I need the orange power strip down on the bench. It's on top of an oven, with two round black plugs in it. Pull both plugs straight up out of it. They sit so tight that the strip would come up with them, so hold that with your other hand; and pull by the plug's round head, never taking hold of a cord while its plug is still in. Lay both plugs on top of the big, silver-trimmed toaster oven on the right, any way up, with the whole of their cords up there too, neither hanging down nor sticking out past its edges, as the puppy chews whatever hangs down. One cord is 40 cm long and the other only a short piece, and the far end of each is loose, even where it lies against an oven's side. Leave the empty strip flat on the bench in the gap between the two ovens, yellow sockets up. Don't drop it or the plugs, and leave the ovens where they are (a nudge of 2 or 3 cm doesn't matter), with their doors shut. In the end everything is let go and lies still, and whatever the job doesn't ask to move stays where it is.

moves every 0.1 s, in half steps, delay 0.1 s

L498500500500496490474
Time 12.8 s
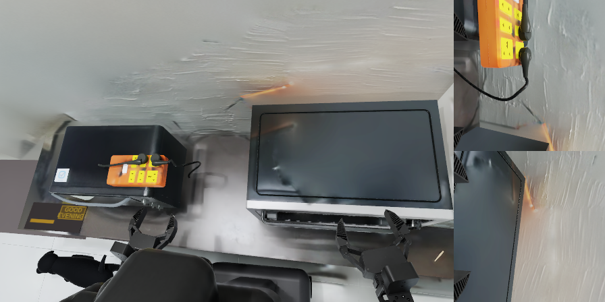C568 R537693276483530594598500518095e518665138 L398725287522527594598497478095e376676151

L498502500501492477474
L498504502502488463477e477510509
L497506503503484454489e468512513
L500508500502484451500
L498508500501482449500
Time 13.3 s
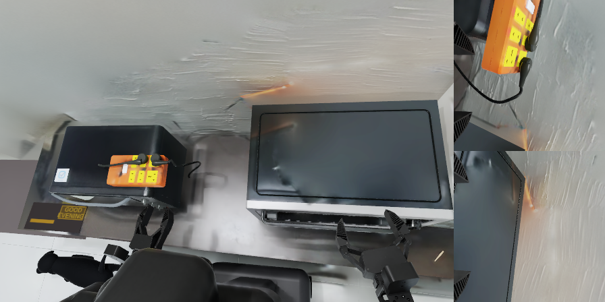C568 R537693276483530594598500518095e518665138 L396725288518520596594469488069e374678152

L497506503503482446500e490520512
L497506503503482446500e477522517
L500510502503482448500
L500508502503482448500
L498506502503482446500e491522514
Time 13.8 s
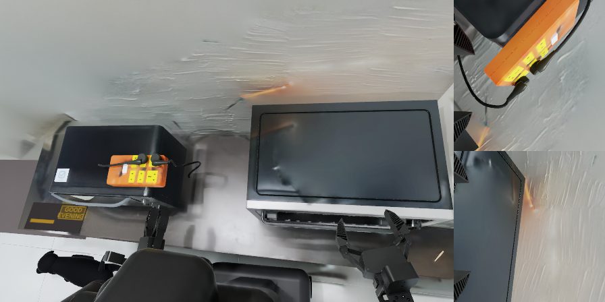C568 R537693276483530594598500518095e518665138 L394727288509510599570428501069e374683154

L497504505503482446500e476522520
L500506510503488446500
L497504515507490445500
L491500524510492449500
L490500531510496449500e455530536
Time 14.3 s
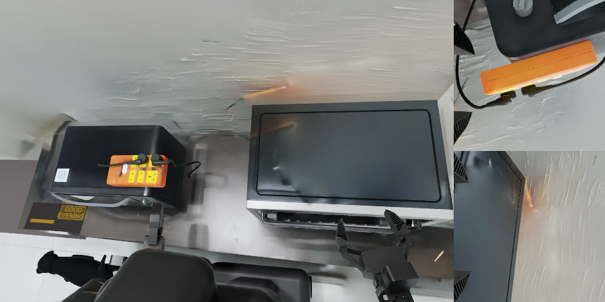C568 R537693276483530594598500518095e518665138 L391729290499505600526404505069e372688158

L489500527510498459500e447524538
L494498522508500472500
L498500511503500485500
L501498506
hold
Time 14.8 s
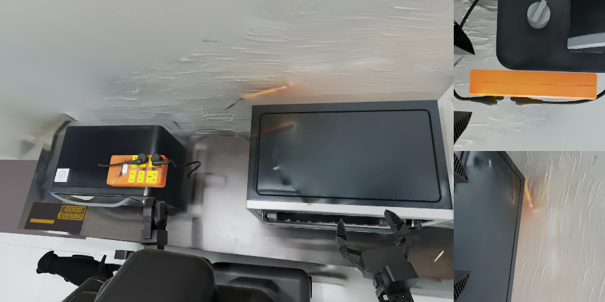C568 R537693276483530594598500518095e518665138 L389730295497500600499400500069e366693163

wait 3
L499498523
L497498546
L495496562
L496498566
L496496560e488540548
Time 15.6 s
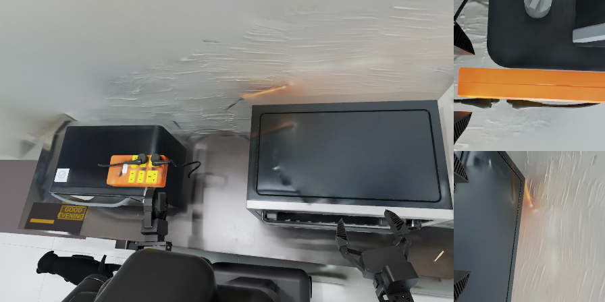C568 R537693276483530594598500518095e518665138 L389730304498501600499400501069e366698168

L497496552e487534546
L500500529
L500500508
hold
hold
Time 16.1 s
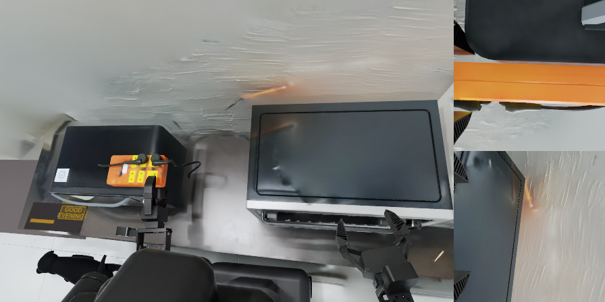C568 R537693276483530594598500518095e518665138 L388729312498500600499400500069e365704175

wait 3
L500502500500500500460
L500502500500500500460
L500502500500500500460
L500500500500500500460
L500498500500500502461
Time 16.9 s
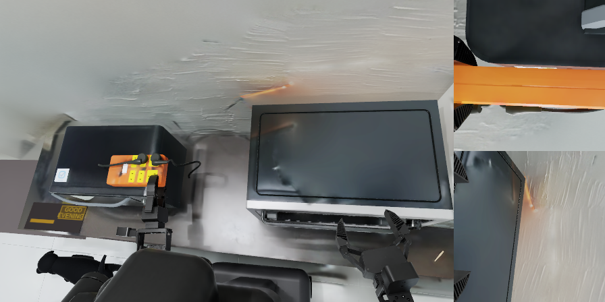C568 R537693276483530594598500518095e518665138 L388730312498500600499400500040e365704175

L500498500500500502461
L500498500500500500461
hold
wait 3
R480500510495492497463 L512482499502504500490
R459500519491484494463 L522466499502506500490
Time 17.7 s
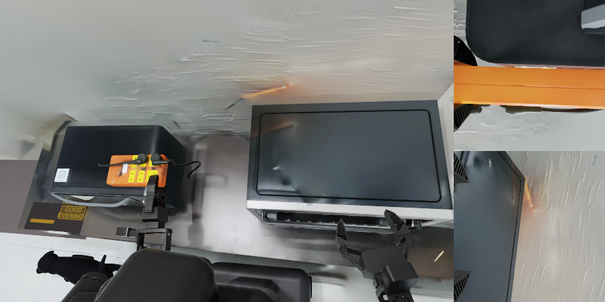C568 R536693277482531593598500519093e522664140 L389730312498501600499400501040e364704175

R427498534483470487467e627458532 L561468499502520502490
R407498544478462484481e673454565 L592480499502532500490
R390500548475456481495 L611492495502536500490
R390498550477454478500 L614490496502534500490
R388494552479452478500 L613492492502528500490
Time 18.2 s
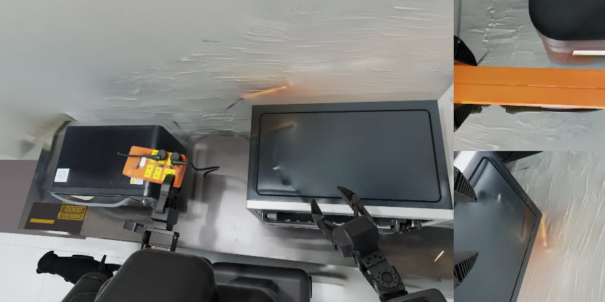C568 R515695286461550577589497546058e555657158 L408726311520501598499400501040e361703177

R395494555479456478500 L606492490504520499490
R395498555481456477500 L582494493502514500490
R393500555481456479500 L562494495502512500490
R393504555483458479500 L529492500
R393504555485458479500 L511492502e514504497
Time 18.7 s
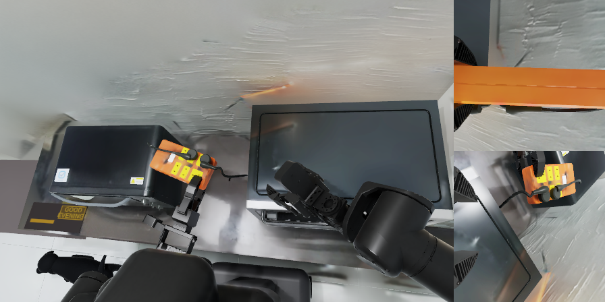C568 R487696298448572546562496578058e580645217 L429726308534501594500400501040e363707181

R392508552487458478500 L501494504e511502496
R392510552489460478500 L499496504
R392516550491460477500 L498496502
R392520550493460477500 L498494502
R394522547493460477500 L499494504
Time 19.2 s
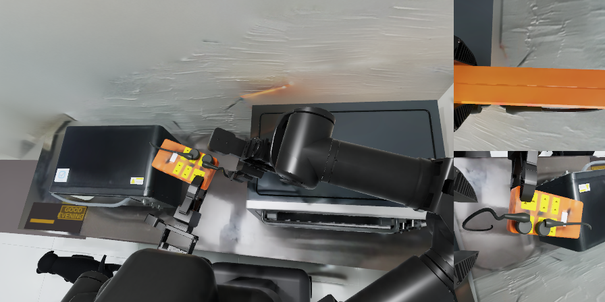C568 R459699311451586518527496596058e558633263 L429726308535501594500400501040e364708180

R394522547495460477500 L498494502
R399522546495462477500 L500496502
R403520543495464477500
R426516536498474482500
R447512530499482488500
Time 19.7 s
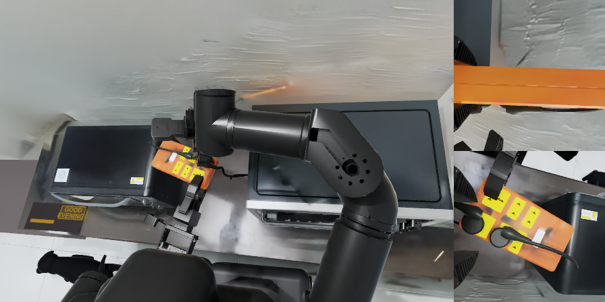C568 R433704320467594498491499600058e523627282 L429725309535500594500400500040e365708180

R477508519499492494500
R493502508
R503500503
hold
hold
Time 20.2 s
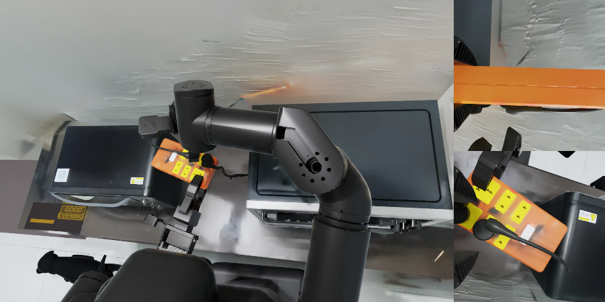C568 R428706323471595495486500599058e513626283 L429725309535500594500400500040e365708180

R492512502
R482526502
R479536498
R485536497
R492534500
R496534499
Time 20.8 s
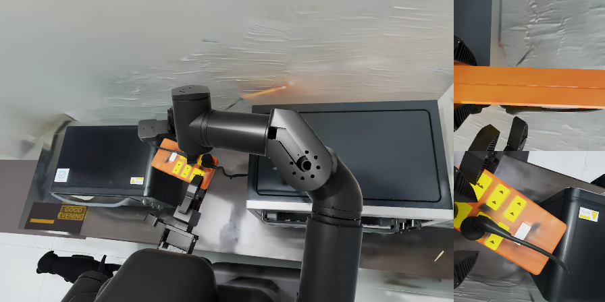C568 R425712324471596496486500599058e510630285 L429725309535500594500400500040e365708180

R498532498e499534506
R498532498e501534506
R494518493
R497506497
hold
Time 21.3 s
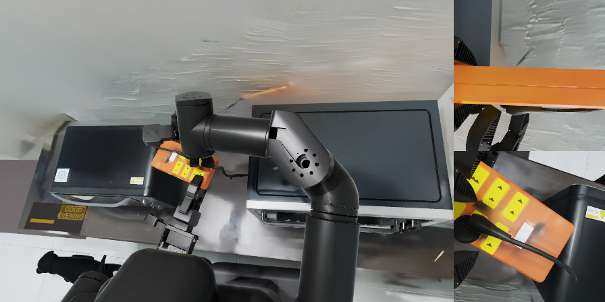C568 R424718323471596496486500599058e509635286 L429725309535500594500400500040e365708180

hold
hold
R498500498500498500460
R500500500500498500460
R500500500500500500460
R500500498500500500468
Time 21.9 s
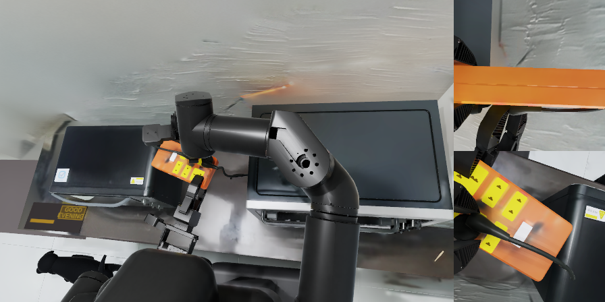C568 R424718324471596496485500599030e509635286 L429725309535500594500400500040e365708180

R499502496500498500472
R499500496500498500472
R499500496500500500472
hold
hold
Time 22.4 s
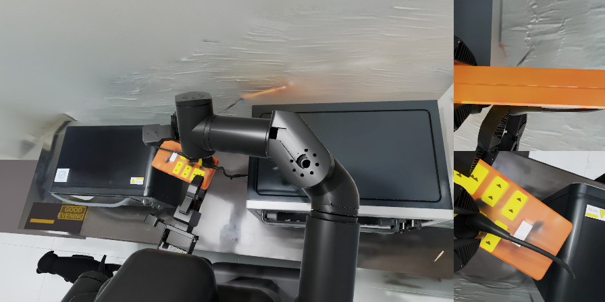C568 R424718324471596497485499599029e509635286 L429725309535500594500400500040e365708180

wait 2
R500492498
R500482498
R500468498
R498458498 L496504501
R509432494 L496510501
R518410490 L494520499494498501490
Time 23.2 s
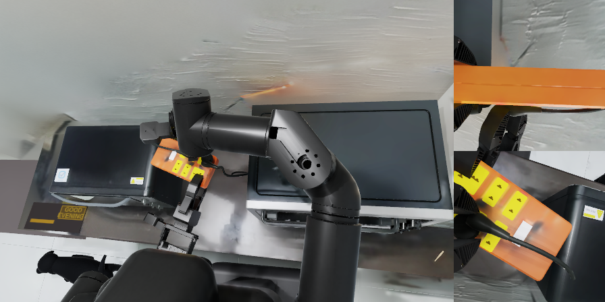C568 R425713324472596497486499599029e512632285 L430722309536496593499400497040e365708181

R560428475 L490530500490496500490
R602474472e608490477 L496508499
R626498467502504500490e624502467 L500504498
R614500461
R619500464
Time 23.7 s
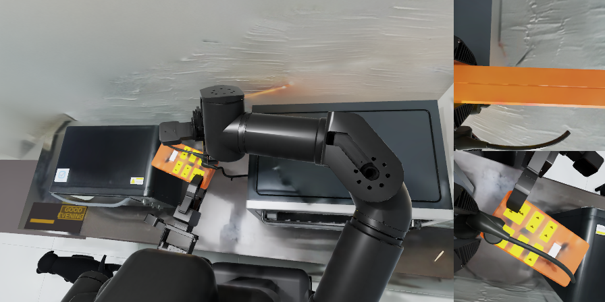C568 R446703315471596495486501599029e532627278 L429725309534500594499400500040e365708180

R622500466502502500490
R621500464
R619500464502504500490
R622500466
R621500464
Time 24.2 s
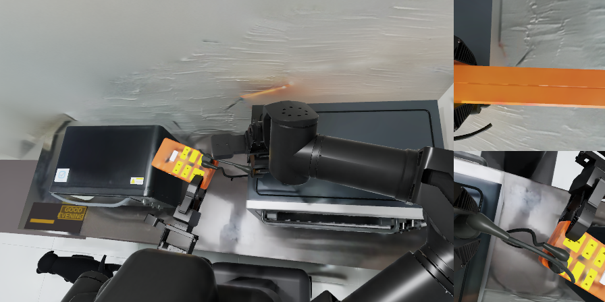C568 R476703305471596495487501599029e559628260 L429725309534500594499400501040e365708180

R619500464
R619502464502504500490
R619502464502506500490
R619502464
R600524472
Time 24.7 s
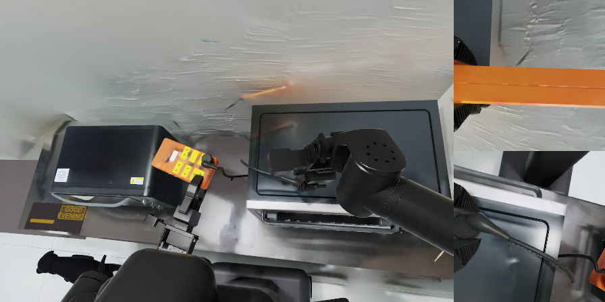C568 R507704295472596496488501599029e577636233 L429725309534500594499400501040e365708180

R582548481
R552550487
R531542493
R515534501
R509532504
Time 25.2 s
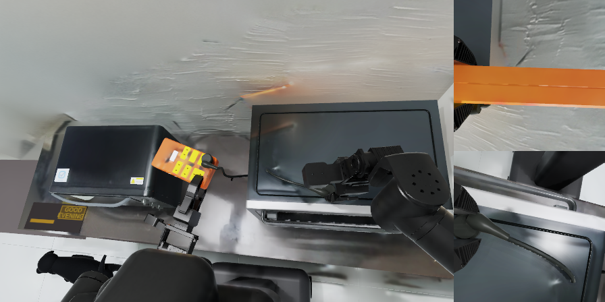C568 R522713290471596496489501599029e581647218 L429725309534500594499400501040e365708180

R507518505
R505506505
R505502505
R505502505
R505502505
R505502505
R505502503
R505502503
R505500503502502500530
R503496503502502500530
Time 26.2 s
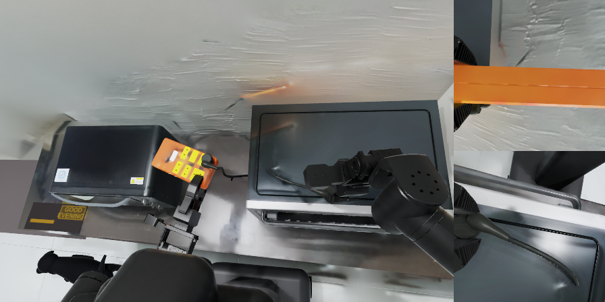C568 R522716290471596496489500599029e581647217 L429725309534500594499400501040e365708180

R500490502500502500527
R498486502500500500512
R497462503
R495440503
R465428516504512499500
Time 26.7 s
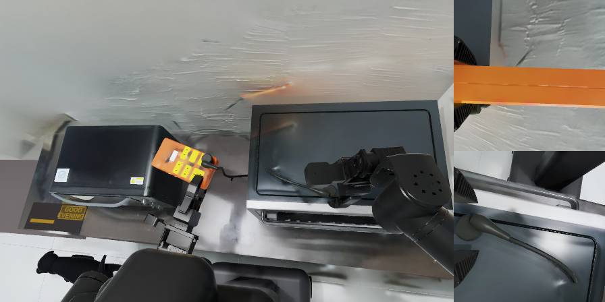C568 R522711290471596496490502600057e581646219 L429725309534500594499400501040e365708180

R436428526502526498500
R403454535501536496500
R401480544503542495500
R431494523501526494500
R424494528499532494500
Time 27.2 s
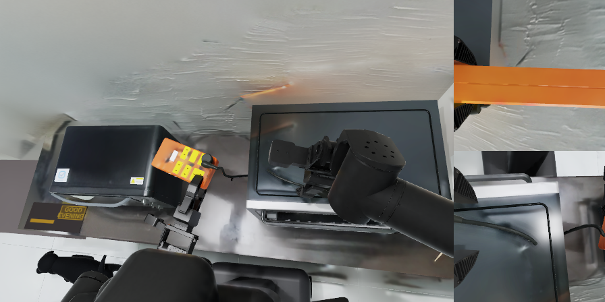C568 R504701297472596504519502598057e575632237 L429725309534500594499400501040e365708180

R396498541499548496500
R369496548499556494500e387436630
R354494552497564495500e366422621
R345494558496572491500e347412608
R342494566496580489500e330414595
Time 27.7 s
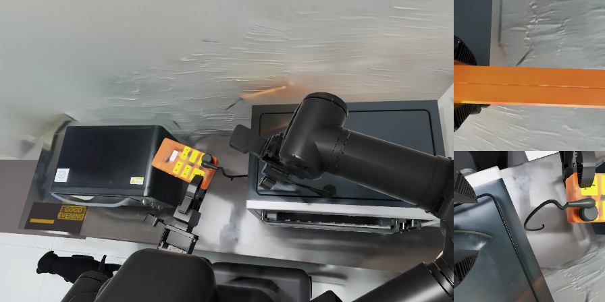C568 R481702303475596510549504587057e557622259 L429725309534500594499400501040e365708180

R348498571497584486500e323424579
R358502571497582484500e323444564
R371512564499570486500e341478552
R383518554500554492500
R418542528500530498500
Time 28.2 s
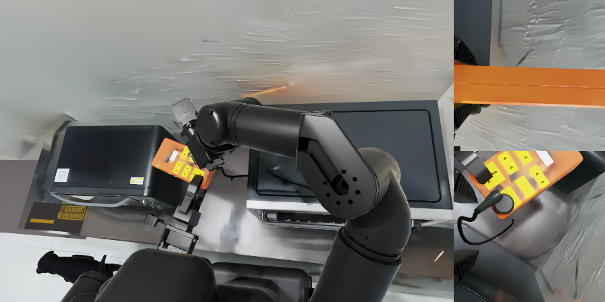C568 R446702317491598517590501544057e522612275 L429725309534500594499400501040e365708180

R446562514502510500500e461566537
R474560503e495574534
R480546494
R490532500
R494532501e509552514
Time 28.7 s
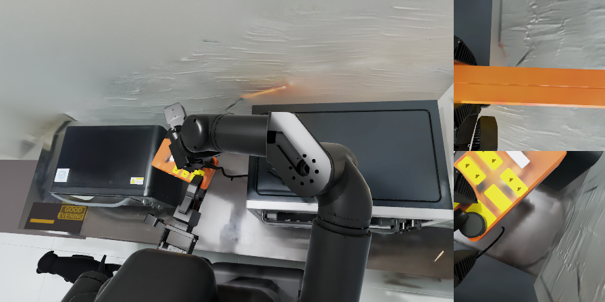C568 R436715320494598518594500535057e513623282 L429725309534500594499400501040e365708180

R498522500e511544512
R495508495
R494494501
R498494502
R498494502
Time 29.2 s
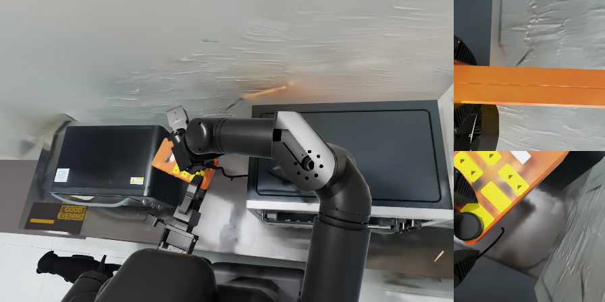C568 R436719319494598518594500535057e514629284 L429725309534500594499400501040e365708180

R498496502
R498496500
hold
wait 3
R500500500498500500460
R500500500500500500460
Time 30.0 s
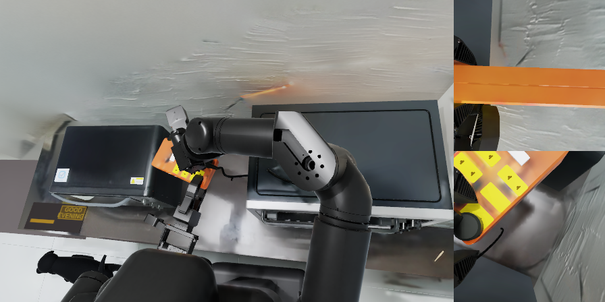C568 R436718320493598518594500535053e514629284 L429725309534500594499400501040e365708180

R500500502500500500460
R500502498500500500469
R500500500500500500471
R500500500500500500471
R500500500500500498471
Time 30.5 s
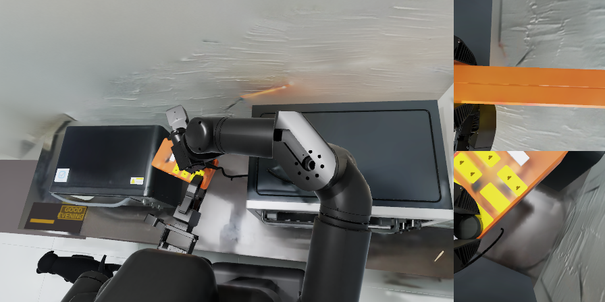C568 R436718320493598518594500535029e514629284 L429725309534500594499400501040e365708180

hold
hold
hold
hold
R500492500
R500482500
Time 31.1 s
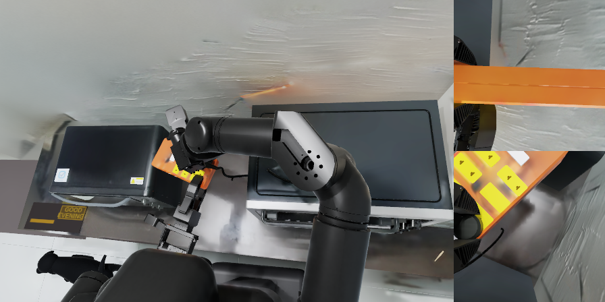C568 R436718320494598518594500535029e514629284 L429725309534500594499400501040e365708180

R500466500e517516503
R498454500e521522504 L500506500
R500422500508494507490 L496514501
R502392500517488511490 L496522499495498503490
R512374499529482512490 L498506498
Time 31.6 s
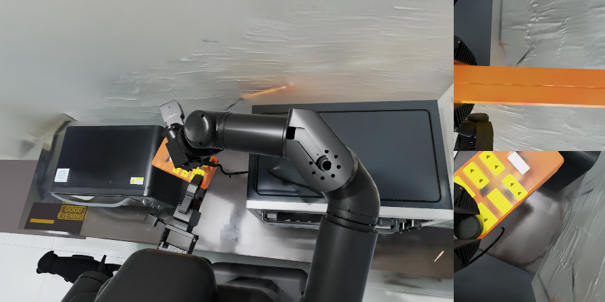C568 R437706320492597521593499538029e519629283 L429725309534500594499400501040e365708180

R520372498538478514490e582464464
R529376492542474514490e593474458
R536390488540472514490
R544404485539472512490
R552412485539472510490
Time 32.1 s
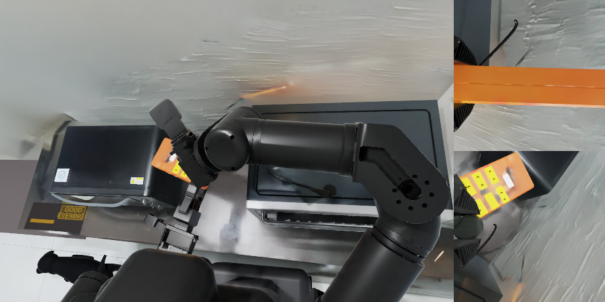C568 R444677319474584548583494556029e540621272 L429725309534500594500400500040e365708180

R557422480539472510490
R561426481541472510490
R564432476539472510490
R568434475539472510490
R584438474539472510490
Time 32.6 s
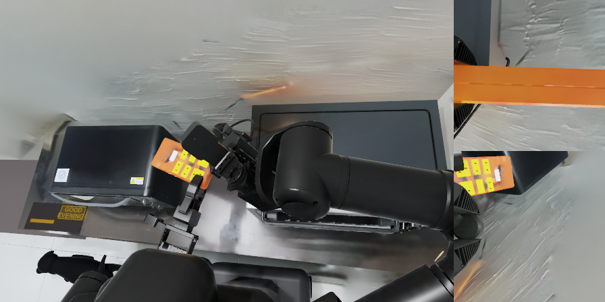C568 R459658314452560564567477571029e565626251 L429725309534500594500400500040e365708180

R594442470539472508490
R609452466534476507490
R616462461532478507490
R627480461526484505490
R629498460517486503490
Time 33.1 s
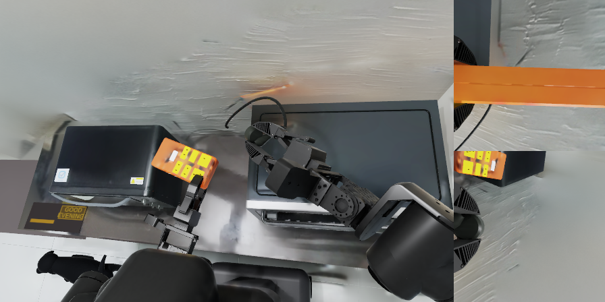C568 R485644306432534565551457575029e581643208 L429725309534500594500400500040e365708180

R622502466513488503490
R623500472511490506490
R596500480509494504490e476536444
R575502488507498505490e483528469
R535498493505498503490
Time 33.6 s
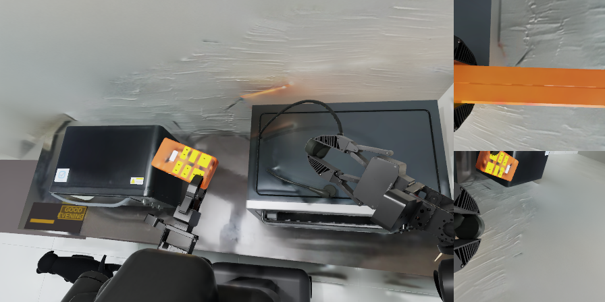C568 R512643297425525561543449575029e575654180 L429725309534500594500400500040e365708180

R516500501
hold
hold
hold
hold
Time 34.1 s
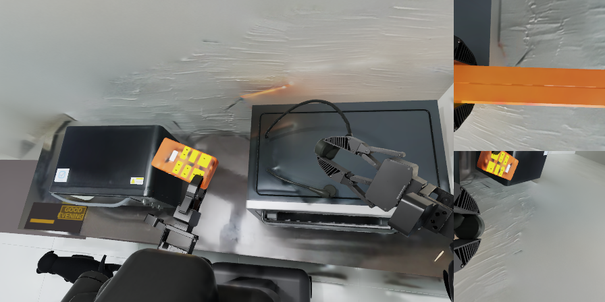C568 R515643297424524561543449574029e574656179 L429725309534500594500400500040e365708180

hold
R518512496 L507518503498502500490
R534524495 L513536503496504501490
R562544493498500498490 L522566508494506501490
R578558490495498497490 L527584513494508501490
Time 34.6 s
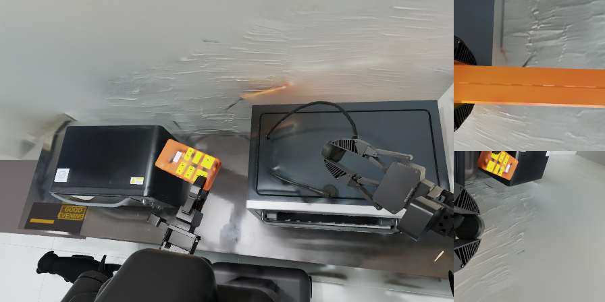C568 R520646296424524560542448574029e573657177 L431731309536502593500400502040e366709182

R586572490 L529600512493508504490
R584580490496502499490 L525602513491506504490
R574592490493502497490 L519606510489504504490
R566596492493504497490 L512606510491504504490
R555602490493504497490 L508610509489504506490
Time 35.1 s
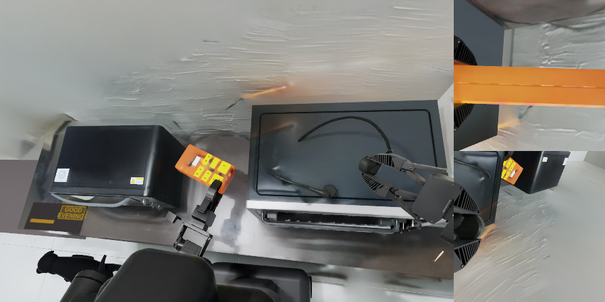C568 R539665293425529559540448576029e571659175 L437756311541511591504401510040e370715189

R549606492495504497490 L506610509489502506490
R543608493495504497490 L504602509491502504490
R542608495493504497490 L506600509489502504490e516520548
R536606496495506497490 L502578508493502504490
R532604497495506497490 L502554508497502503490
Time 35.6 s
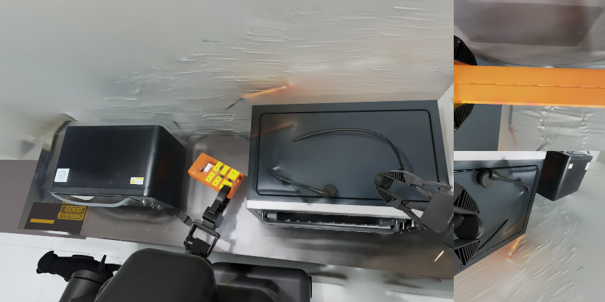C568 R550692291428534561540449576029e572663177 L439783311543521588508402519040e376720198

R522586497496504499490 L502538508
R516566499498504500490 L501532506
R510546500 L499528506
R508538500 L499530504e500506529
R504522501 L499516506e495504524
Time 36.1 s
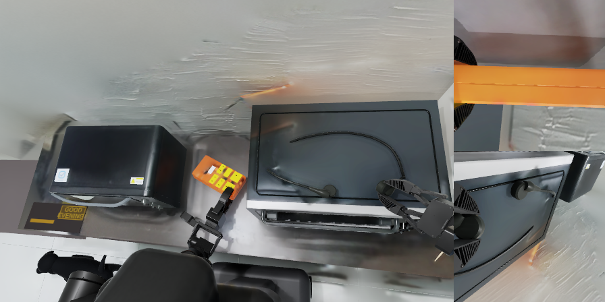C568 R555708290430534563542449575029e573666181 L439793312543522587509403520040e378722203

R503518497 L499504504
R503516497 L497498507
R503514497 L495498505
R503514497 L497498505
R505514497 L497498505
R505514497 L499498504
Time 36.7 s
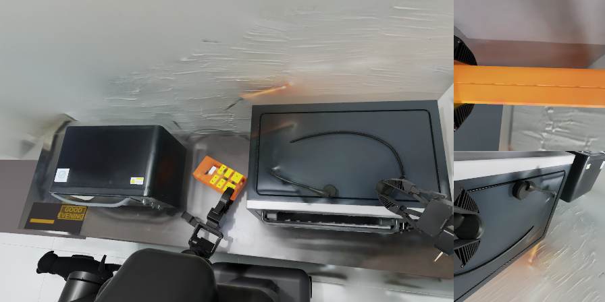C568 R555709291430534562542449575029e573666182 L439794312543522587509403520040e378722206

R503514497 L498498502
R503514497
R503514497
R503514497
R503514497
R503510497496502499525 L501500506491500504537
R503508497496502499525 L504498509482500510537
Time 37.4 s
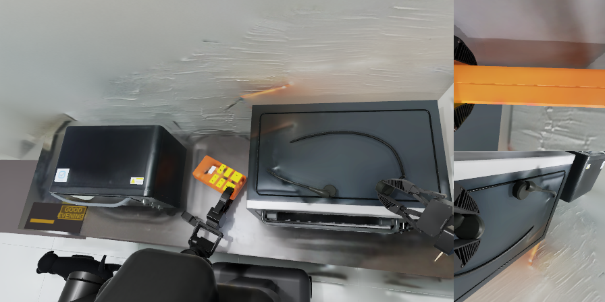C568 R555709291430534562542449575030e573666182 L439794313543524587510403522041e378722206

R505504497496502499522 L506498511476500511534
R502494498500500500510 L508504507472500512517
R505494495 L505508505470500514505
R510494490 L505512505470500514500e488500521
R523488481 L502510502476500511500e486500521
